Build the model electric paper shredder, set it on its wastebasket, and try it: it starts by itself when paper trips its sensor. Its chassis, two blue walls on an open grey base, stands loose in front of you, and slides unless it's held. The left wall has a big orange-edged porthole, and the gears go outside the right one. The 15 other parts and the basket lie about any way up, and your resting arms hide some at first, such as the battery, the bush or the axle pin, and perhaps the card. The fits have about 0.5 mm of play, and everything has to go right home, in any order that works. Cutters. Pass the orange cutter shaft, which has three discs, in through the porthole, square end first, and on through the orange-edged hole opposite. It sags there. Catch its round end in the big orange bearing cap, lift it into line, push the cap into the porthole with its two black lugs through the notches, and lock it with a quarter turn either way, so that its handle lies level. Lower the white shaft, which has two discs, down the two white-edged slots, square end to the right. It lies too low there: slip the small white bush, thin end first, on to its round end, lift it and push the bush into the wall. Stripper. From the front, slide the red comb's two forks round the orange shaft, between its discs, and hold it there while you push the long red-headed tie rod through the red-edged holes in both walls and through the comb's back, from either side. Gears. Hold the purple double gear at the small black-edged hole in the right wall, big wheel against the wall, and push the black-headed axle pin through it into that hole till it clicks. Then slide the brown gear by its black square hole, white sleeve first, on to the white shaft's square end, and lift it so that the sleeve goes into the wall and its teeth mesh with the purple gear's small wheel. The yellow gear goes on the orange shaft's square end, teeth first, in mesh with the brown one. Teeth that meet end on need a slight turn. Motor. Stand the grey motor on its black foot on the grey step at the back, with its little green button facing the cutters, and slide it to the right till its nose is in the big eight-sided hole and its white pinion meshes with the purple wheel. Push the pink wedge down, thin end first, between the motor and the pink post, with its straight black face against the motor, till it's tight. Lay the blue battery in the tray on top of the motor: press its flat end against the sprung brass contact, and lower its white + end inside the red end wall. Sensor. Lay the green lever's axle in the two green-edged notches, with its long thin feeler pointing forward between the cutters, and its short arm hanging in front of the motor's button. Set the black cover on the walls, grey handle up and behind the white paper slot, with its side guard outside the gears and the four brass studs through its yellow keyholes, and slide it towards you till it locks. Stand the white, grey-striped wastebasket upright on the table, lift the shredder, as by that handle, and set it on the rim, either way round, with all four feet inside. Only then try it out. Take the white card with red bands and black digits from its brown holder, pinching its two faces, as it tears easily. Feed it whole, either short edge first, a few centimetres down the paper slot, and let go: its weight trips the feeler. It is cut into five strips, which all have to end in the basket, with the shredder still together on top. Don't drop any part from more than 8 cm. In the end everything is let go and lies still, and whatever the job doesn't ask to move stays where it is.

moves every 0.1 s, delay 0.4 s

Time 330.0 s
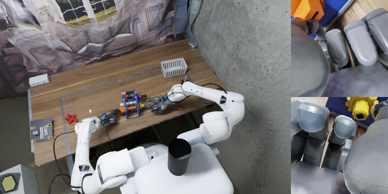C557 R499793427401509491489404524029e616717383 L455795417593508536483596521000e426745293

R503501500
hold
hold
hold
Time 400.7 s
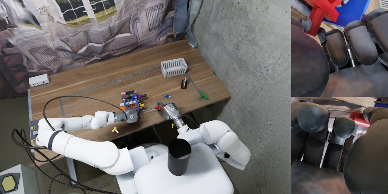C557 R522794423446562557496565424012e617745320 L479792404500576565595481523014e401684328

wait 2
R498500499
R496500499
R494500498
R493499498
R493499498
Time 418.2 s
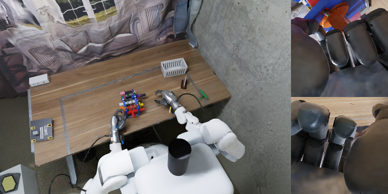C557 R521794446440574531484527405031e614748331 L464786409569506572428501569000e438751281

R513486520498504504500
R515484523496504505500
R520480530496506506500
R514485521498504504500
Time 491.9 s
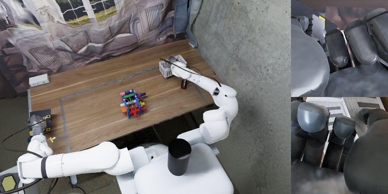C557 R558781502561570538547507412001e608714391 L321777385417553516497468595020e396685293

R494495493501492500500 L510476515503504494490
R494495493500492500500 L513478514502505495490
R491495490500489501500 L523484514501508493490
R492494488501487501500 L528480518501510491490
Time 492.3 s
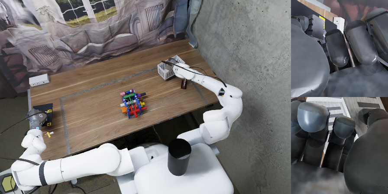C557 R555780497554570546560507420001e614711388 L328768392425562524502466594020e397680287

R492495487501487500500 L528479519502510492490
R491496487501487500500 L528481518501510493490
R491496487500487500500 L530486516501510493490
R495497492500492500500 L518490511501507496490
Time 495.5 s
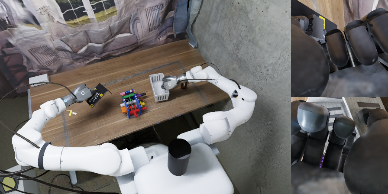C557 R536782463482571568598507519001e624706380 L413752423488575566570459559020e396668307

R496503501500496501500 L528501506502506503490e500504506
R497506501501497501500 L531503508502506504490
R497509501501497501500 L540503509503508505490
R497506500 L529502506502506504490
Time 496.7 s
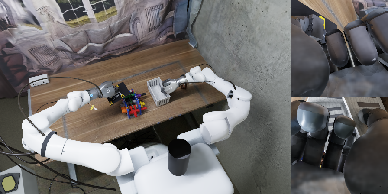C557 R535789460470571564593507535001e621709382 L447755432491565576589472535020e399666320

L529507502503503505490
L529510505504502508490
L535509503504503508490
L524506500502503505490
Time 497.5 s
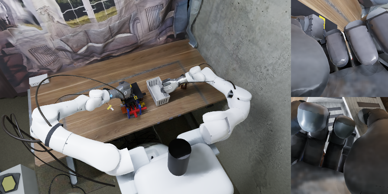C557 R534788460470570564593508536001e621709383 L468759436484554583596488526020e403667331

L508505500
L505505499
L502506500
L500508500
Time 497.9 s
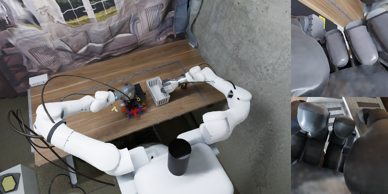C557 R534788460470570564593508536001e621709383 L471763437481550584596494525020e404668334

L500508500
L500509500
L500506500
L500503500
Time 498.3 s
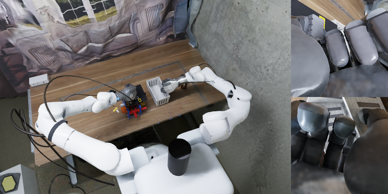C557 R534788460470570564593508536001e621709383 L472765437482550585597494525020e405669336

hold
hold
hold
R500503500499501499500
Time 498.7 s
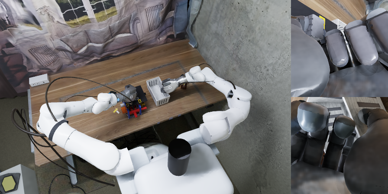C557 R534788460470570564593508536001e621709383 L472767437482550584597494525020e405671336

R501505500498502499500
R501506500498503499500
R502507500498503498500
R501508499
R499507499
R500507500
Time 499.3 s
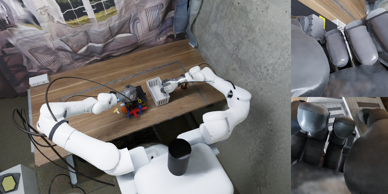C557 R534789460472572564594507534001e620709383 L472767437482550585597494525020e405671336

R500508500
R500507499
R501506498
R501505498
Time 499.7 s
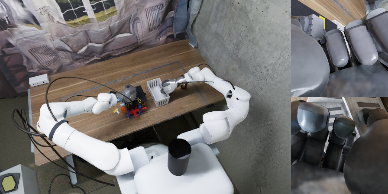C557 R534791460473573563594507532001e620710383 L472767437482550585597494525020e405671336

R501505498
R502505498
R502504499
R501503499
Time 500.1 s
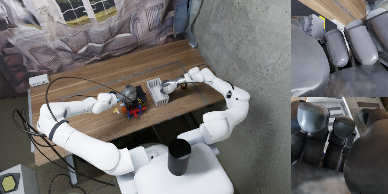C557 R534791460473572563594507532001e619711383 L472767437482550585597494525020e405671336

hold
R500500500
hold
hold
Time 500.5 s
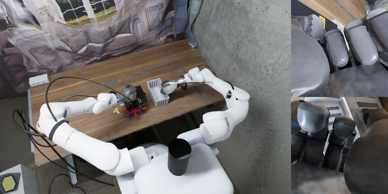C557 R534792460473573563594507532001e619711383 L472767437482550585597494525020e405671336

hold
R500500500500500500528
R500500500500500500528
R500500500500500500518
R500498501
R500498501
R500498501
hold
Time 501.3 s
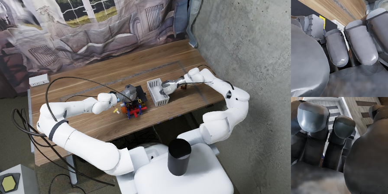C557 R534793459474573563594507532025e619711383 L472767437482550585597494525020e405671336

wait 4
R500496500
R500493500
R500488500
R499485500
R499479500
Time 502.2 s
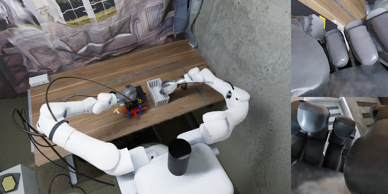C557 R534792460473573563594507532025e620710383 L472767437482550585597494525020e405671336

R499475500
R499483501
R499493501
hold
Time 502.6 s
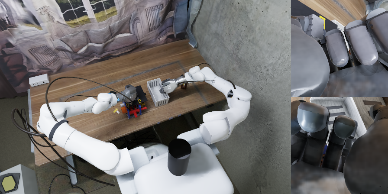C557 R534787459474573563595507532026e621708383 L472767437482550585597494525020e405671336

hold
hold
R496491492502499499540
R492481484505499498540
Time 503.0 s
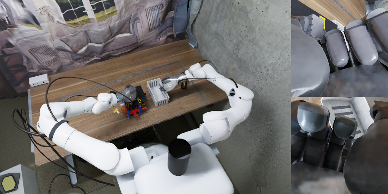C557 R534782459473573563594507532026e622706382 L472767437482550585597494525020e405671336

R487478475509497498540
R484482469512496497531
R484487470510496497520
R483492467512495499507
R483494466516494500500e514490480
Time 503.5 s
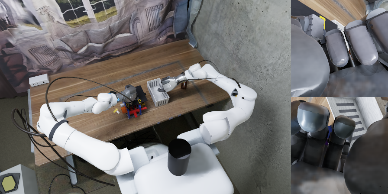C557 R532776455475569568594502533074e626702380 L472767437482550585597494525020e405671336

R487500471510495500500e509496485
R486503470510495502500
R486501472516495503500
R482506460516493506500
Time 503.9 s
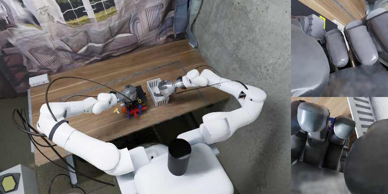C557 R527772445473555579593492537092e632697373 L472767437482550585597494525020e405671336

R483508458515493508500
R484510457513494510500
R485511459511495510500
R490510470505497508500e504528476
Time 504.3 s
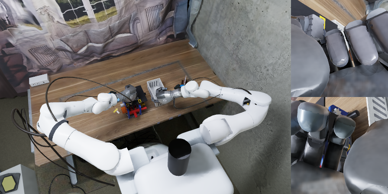C557 R520771435465536587590487542092e635698366 L472767437482550585597494525020e405671336

R492509475502498506500e503530474
R493503481504498506500
R492503481503498506500
R494503485502499505500e499522479
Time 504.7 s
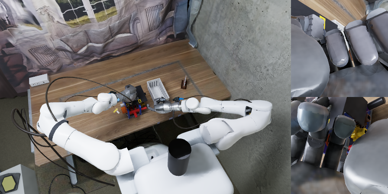C557 R514774421455516588588491547092e637704358 L472767437482550585597494525020e405671336

R495503487501499504500e499522478
R496502490501500503500
R497501493501500502500
R497501493501499502500
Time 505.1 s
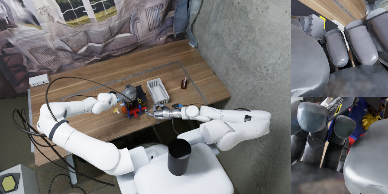C557 R511775414452507587587495549093e638712351 L472767437482550585597494525020e405671336

R498501496e499507492 L500503500
R500502498e499507492 L500506500
L500508500
L500505500
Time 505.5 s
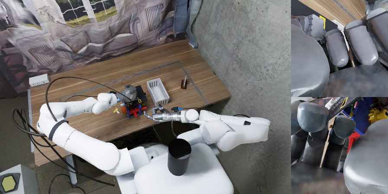C557 R510775411451504587587497549093e638717346 L472767437482550585597494525020e405671337

L500502500
hold
hold
hold
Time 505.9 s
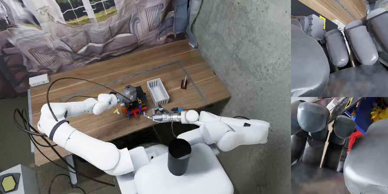C557 R510775411451504587587497549093e637719344 L472769437482550584597494525020e406672337

hold
L501500499499500502490
L501500498498500504490
L502498498499500503490
L502498499
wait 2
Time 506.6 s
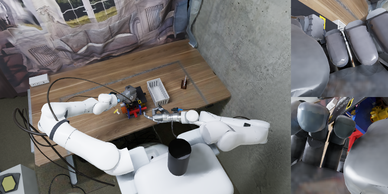C557 R510775411451504587587497550093e637719344 L472769437480551584597496525020e406671337

hold
hold
L499504499
L498507499
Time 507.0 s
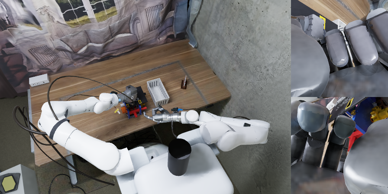C557 R510775411451504587587497550093e637719344 L473769437480550584597497525020e406671338

L497509499
L497507499
L499504500
L499502499
L499502499
L499502499
L499502499
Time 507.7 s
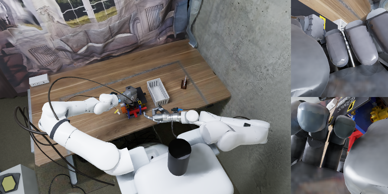C557 R510775411451504587587497550093e637719344 L472770437479550584597497525020e406671338

L499502499
L499502499
L499502499
L499502499
L499502499
L499502499
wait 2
L499502499500501500490
L499502498
L499502498
L499502498
L499502499
L500502499
L500502499
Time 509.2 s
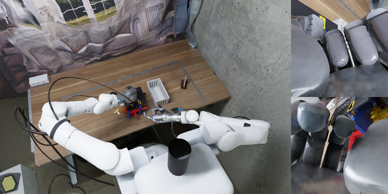C557 R510775411451504587587497550093e637719344 L472770437480550584597497524020e406672338

L500502499
L500502499
L500502499
L499502498
L499502498501500500490
L499502498
L499502498
L499502498
L500502498
L500502499
L500502499
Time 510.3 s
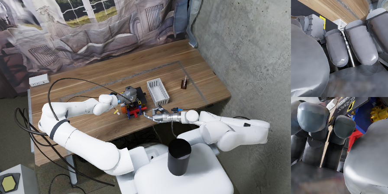C557 R510775411451504587587497550093e637719344 L472770437480549585597496525020e406672338

L500502499
L500502499
L500502498
L500502498
L500502498
L500502498
L500502498
L500502498
L500502498
L500502498
L500502498
L500502498
L500502498
L500503498500500501490
L500504498
L500505498
L500506498
L500506497
L500507497
L500507497
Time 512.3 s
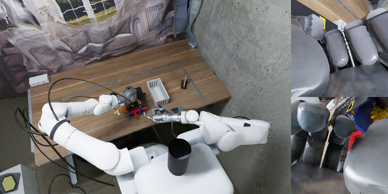C557 R510775411451504587587497550093e637719344 L472771437479548585597497525020e406672338

L500508496
L501508496
L500500500500500500490
hold
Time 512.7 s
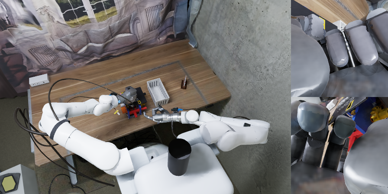C557 R510775411451504587587497550093e637719344 L472771437479548585597497525020e406673338

L500500499
L500499499
hold
L501500500
L501501500
L502498501
L502498501
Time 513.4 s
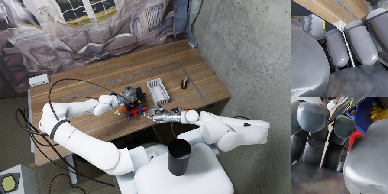C557 R510775411451504587587497550093e637719344 L471771437479548585597497525020e406673338

L502499501
L502500501
L502500501500501500490
L503500501
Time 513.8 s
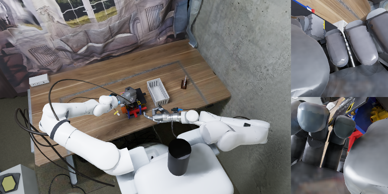C557 R510775411451504587587497550093e637719344 L471772436479549585597497526020e406673338

L503500501
L502500501
L502500500
L502501500499501500490
